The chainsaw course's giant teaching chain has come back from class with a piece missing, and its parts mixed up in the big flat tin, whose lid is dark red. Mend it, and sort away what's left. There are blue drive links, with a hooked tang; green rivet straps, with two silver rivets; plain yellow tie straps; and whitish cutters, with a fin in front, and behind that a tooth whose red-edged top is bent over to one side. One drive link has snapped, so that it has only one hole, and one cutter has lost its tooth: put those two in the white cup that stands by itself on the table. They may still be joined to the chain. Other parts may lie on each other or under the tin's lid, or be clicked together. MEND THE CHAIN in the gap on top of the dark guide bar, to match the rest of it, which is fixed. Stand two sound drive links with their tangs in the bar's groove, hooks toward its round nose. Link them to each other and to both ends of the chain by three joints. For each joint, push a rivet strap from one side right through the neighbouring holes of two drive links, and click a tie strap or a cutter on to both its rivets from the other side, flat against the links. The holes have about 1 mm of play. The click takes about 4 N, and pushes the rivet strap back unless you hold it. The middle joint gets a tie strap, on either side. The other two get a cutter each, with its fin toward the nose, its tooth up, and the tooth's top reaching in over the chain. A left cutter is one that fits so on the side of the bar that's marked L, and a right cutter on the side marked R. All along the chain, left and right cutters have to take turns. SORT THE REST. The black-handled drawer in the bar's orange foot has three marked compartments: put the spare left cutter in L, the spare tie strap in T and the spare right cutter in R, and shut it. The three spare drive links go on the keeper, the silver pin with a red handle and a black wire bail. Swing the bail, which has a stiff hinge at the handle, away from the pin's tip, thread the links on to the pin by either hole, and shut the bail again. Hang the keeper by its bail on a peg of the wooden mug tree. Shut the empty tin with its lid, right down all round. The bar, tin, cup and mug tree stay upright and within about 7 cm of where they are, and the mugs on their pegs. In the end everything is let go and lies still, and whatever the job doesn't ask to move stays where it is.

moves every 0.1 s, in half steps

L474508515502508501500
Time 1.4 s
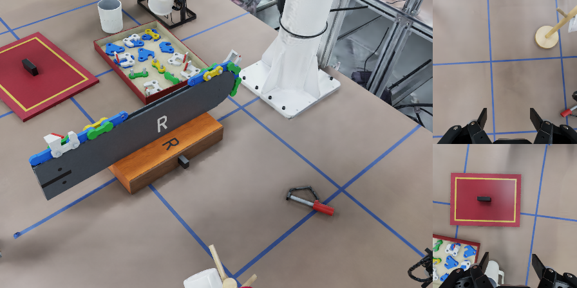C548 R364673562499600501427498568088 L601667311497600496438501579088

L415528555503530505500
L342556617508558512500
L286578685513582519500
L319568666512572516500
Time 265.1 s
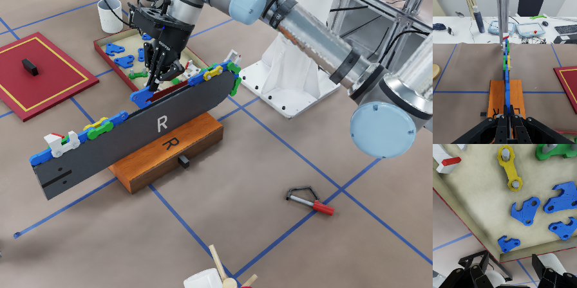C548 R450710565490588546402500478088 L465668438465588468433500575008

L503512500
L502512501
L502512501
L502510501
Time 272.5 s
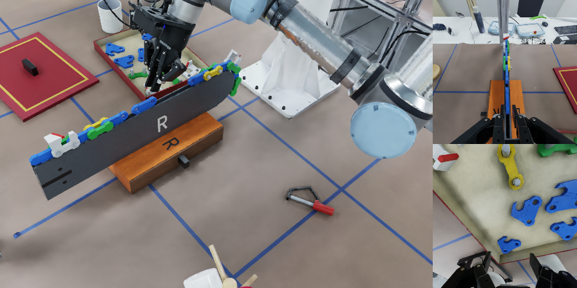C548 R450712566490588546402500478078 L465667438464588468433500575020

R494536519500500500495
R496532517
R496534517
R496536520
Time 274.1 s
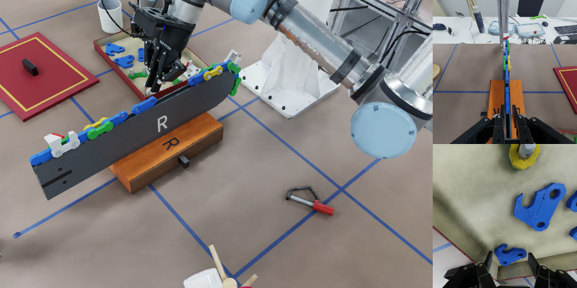C548 R448723572490588546402500478076 L465667438464588468433500575020

R499506504
R500504503
hold
R499502502500500500460
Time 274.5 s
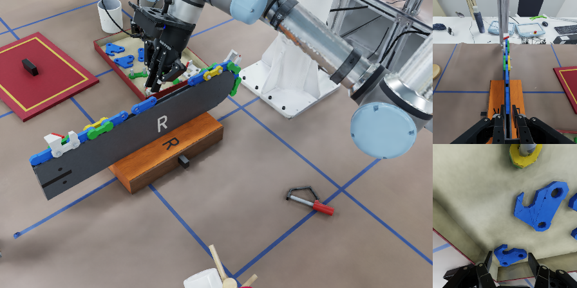C548 R448724573490588546402500478076 L465667438464588468433500575020

R499502502500500500460
R499502502500500500460
R500500500
R500500500500500500460
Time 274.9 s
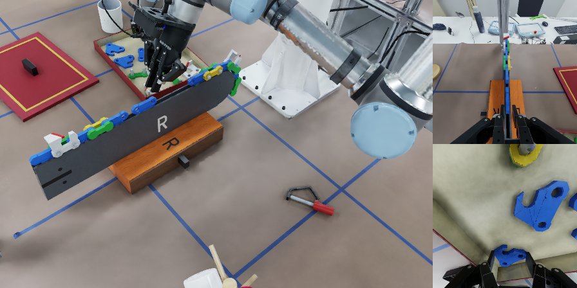C548 R448724573490588546402500478067 L465667438464588468433500575020

R500500500500500500460
R500500500500500500460
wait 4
R501488493
R502476486
R504462480
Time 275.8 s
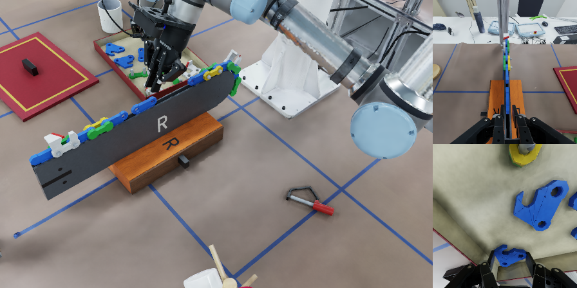C548 R448724573490588546402500478067 L465667438464588468433500575020

R505452473
R507448471
R507446471
R508446470
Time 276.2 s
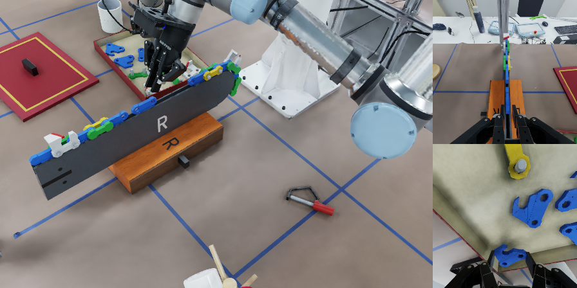C548 R449717570490588546402500478067 L465667438464588468433500575020

R508446470
R507428474
R504410477
R503424484
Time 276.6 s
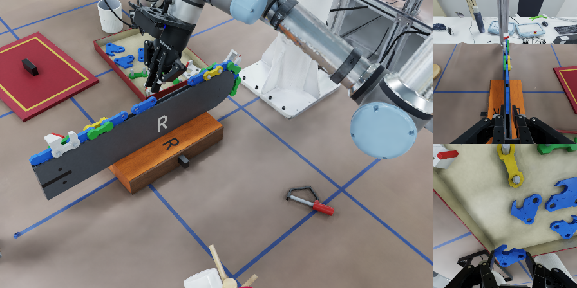C548 R449710567490588546402500478067 L465667438464588468433500575020

R502444489
R501466493
R501480496
R501490496
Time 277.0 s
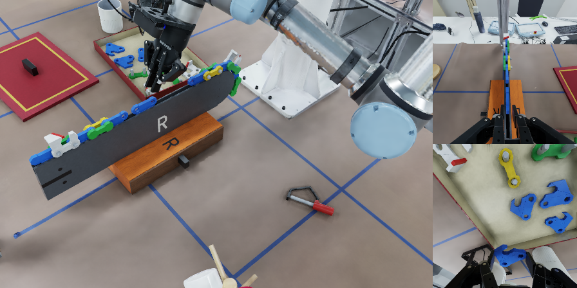C548 R449705566490588546402500478067 L465667438464588468433500575020

R503494497
R503496497
hold
hold
